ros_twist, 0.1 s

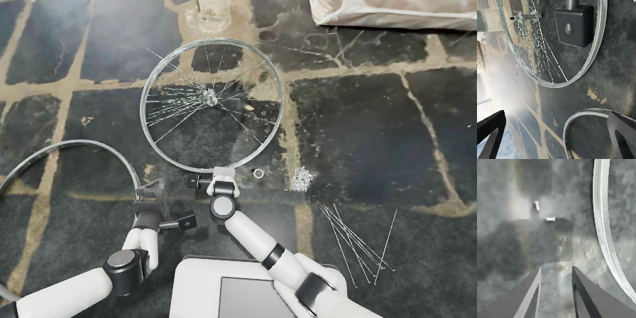R 428 132 105, 17 17 -97, 98 -4 17, 27. L 350 264 283, 78 4 -62, -62 0 -78, 89. Camera 220 6 941, 34 8 -94, 6 -100 -7

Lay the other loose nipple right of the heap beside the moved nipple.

right_twist: {linear: {x: 0.002, y: -0.004, z: -0.002}, angular: {x: 0.00, y: 0.00, z: 0.00}}
right_gripper: {position: 0.028}
left_twist: {linear: {x: 0.000, y: 0.000, z: 0.000}, angular: {x: 0.00, y: 0.00, z: 0.00}}
left_gripper: {position: 0.089}
